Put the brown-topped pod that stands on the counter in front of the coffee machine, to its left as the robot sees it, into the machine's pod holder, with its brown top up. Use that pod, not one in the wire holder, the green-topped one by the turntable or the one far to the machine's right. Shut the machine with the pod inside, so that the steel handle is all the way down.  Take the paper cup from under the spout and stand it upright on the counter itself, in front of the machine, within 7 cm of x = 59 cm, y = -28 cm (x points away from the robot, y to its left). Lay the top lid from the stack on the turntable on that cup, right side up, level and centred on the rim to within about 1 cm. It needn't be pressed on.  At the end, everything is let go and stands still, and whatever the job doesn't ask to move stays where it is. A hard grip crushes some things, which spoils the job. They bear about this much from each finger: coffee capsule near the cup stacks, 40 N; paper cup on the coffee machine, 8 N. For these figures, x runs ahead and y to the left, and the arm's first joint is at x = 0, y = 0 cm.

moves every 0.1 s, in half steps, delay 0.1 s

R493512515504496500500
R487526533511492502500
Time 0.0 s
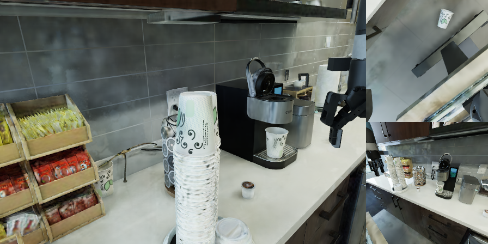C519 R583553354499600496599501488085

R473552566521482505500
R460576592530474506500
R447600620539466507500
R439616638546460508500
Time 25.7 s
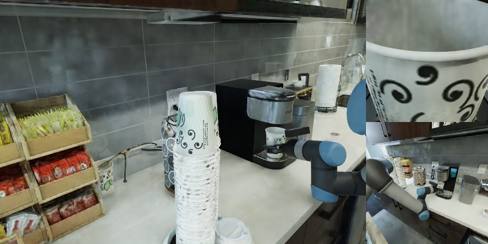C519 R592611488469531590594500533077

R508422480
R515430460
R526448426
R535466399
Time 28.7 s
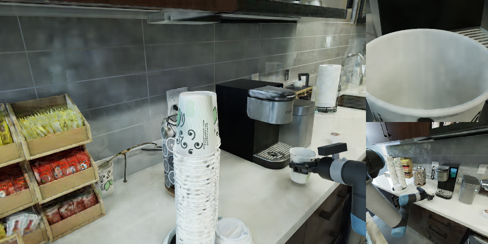C519 R604614452469531590595500533077

R498526501
R498518501
R498510501
R498506501
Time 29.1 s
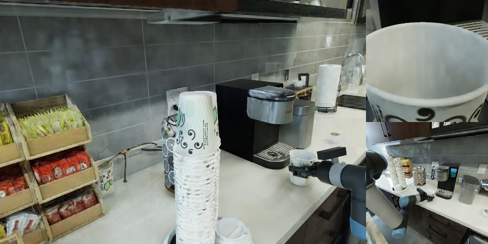C519 R604617452469531590595500533077

hold
hold
hold
hold
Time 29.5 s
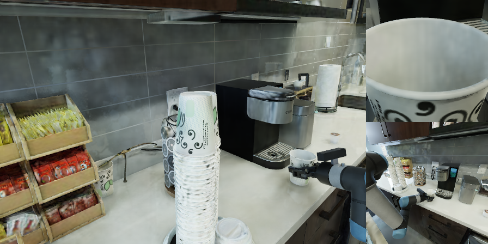C519 R604618452469531590595500533077

hold
R500498500498500501508
R500498500498500501508
R508494480498500501508
R514488458500500500508
R526478426
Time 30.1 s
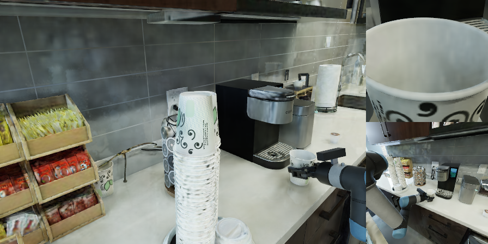C519 R604618452469531590595500533084

R537470399
R540434389490494495500
R539400387478488491500
R534374397469484486500
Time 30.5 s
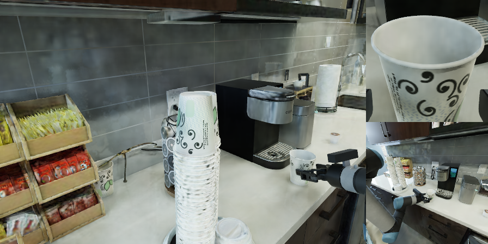C519 R607615443469532590594500533085

R529362406462480484500
R522376421467482487500
R517396436472484489500
R510428453480490492500
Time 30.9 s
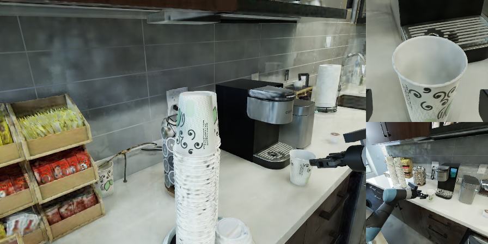C519 R611600432465545582592500539085

R508454469488494496500
R504474483492496496500
R505486492
R506494498
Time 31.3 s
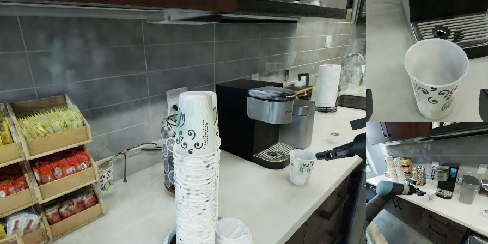C519 R612592427463553576590501543085

R504496500
R504498500
hold
hold
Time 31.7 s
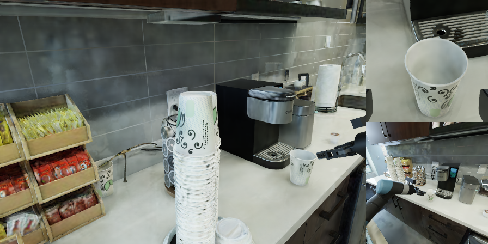C519 R612591426463554576590501544085

hold
hold
hold
hold
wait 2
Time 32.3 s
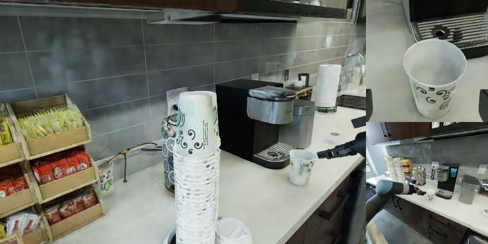C519 R612591426463553576590500544085

R482500485497496499500
R465500468495492498500
R432496438492484495500
R405494412488476492500
R376494386482470487500
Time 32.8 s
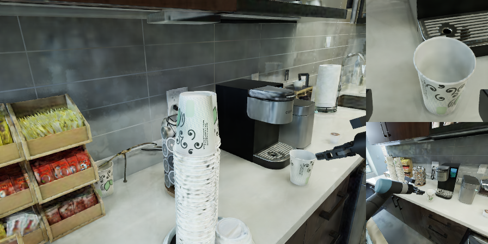C519 R609591423461555574589500546085

R356494366480464486500
R341498355477460483500
R334500348477458483500
R329504346478458482500
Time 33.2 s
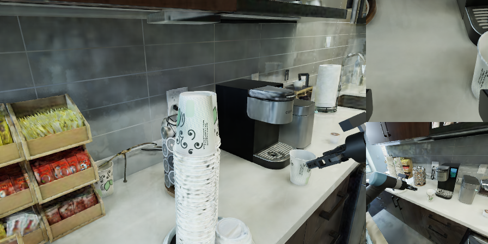C519 R593590409455563564581500558085

R329506344478458482500
R327508345480458482500
R327512347482458481500
R328512349484456480500
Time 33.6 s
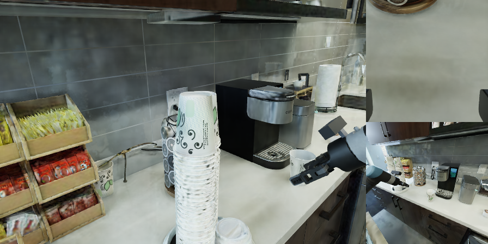C519 R572591391450571549570500571085

R327514351486456480500
R337516360489460481500
R347516370489462483500
R375516393491470486500
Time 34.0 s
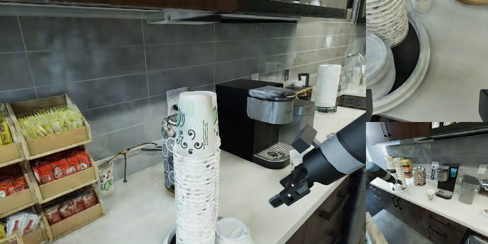C519 R551593374448578535556500583085

R398514414492476490500
R431508442495484493500
R459504464498490494500
R478502481499494498500
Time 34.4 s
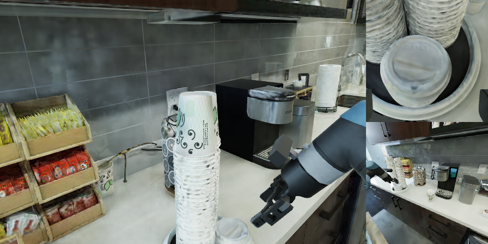C519 R539594363448581527548501588085

R488500492
R494500496
R497498497
hold
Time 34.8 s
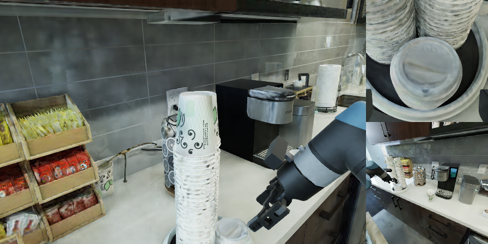C519 R536595361449582526546501589085

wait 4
R488510507
R476522515
R453542528500498500500
R436558539
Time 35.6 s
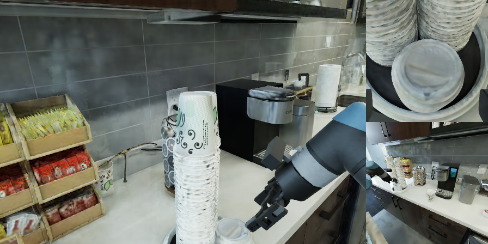C519 R535595361448582526545501589085

R430564541
R431564539499496498500
R447556530
R461548521
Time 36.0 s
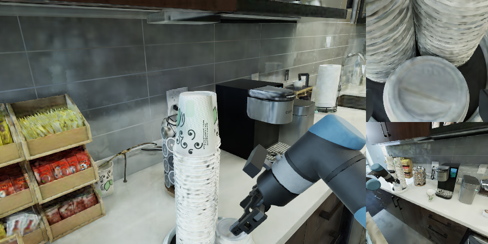C519 R527602366448582525544501590085

R475542514
R485538510
R489536506
R493534505
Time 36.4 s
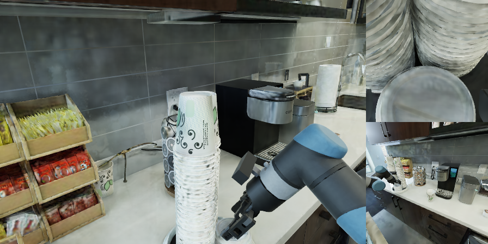C519 R523607368448582524543501590085

R497528503
R500522500
R502516499
R502510499
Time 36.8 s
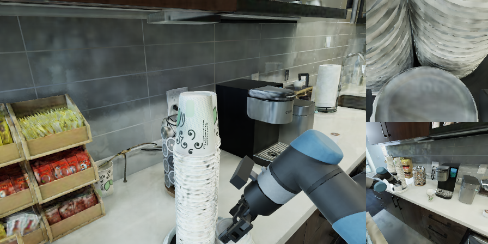C519 R522610369448582524543500590085

R502508499
R502508499
R502506499
R502506499
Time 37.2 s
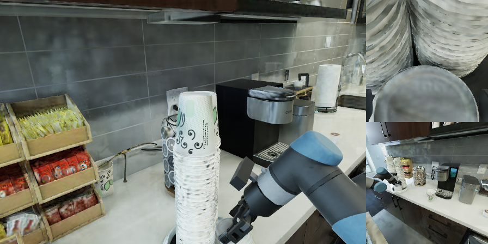C519 R522610369448582524543500590085

hold
hold
hold
hold
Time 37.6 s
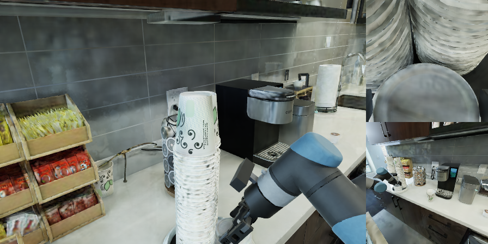C519 R523611368448582524543501590085

hold
R500498500501500502460
R500498500501500502460
R500498500501500502460
hold
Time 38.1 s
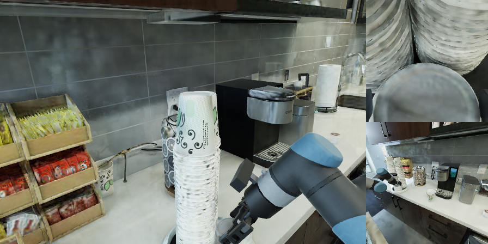C519 R522611368448582524543501590085

R500498500500502500460
R500498500500502500460
R502476499500500500460
R502456499
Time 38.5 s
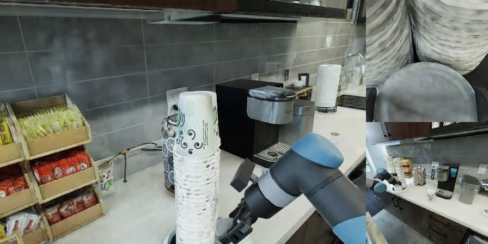C519 R523611368448582525544501590077

R510434505500500500490
R519416512
R545416534500506500490
R570420555500510500490
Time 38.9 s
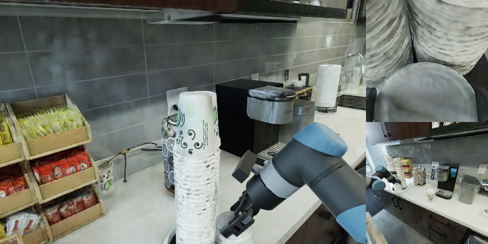C519 R523606368448582524544501590077

R587432578500518500490
R598440598502526499490
R608450624502544499490
R614456645502560499490
